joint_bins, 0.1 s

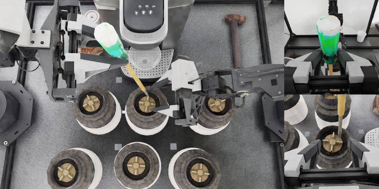R joints 0 -10 41 -1 5 0, 2 -21 182, 0 81 -59, 100 0 -1, 50. L joints 2 -27 22 -1 17 0, 9 39 436, 3 -98 -19, -100 -3 -1, 23. Camera -163 -2 805, 27 2 -96, 0 -100 -2

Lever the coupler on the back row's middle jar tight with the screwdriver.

128 128 128 128 128 128 179 128 129 128 128 126 128 0
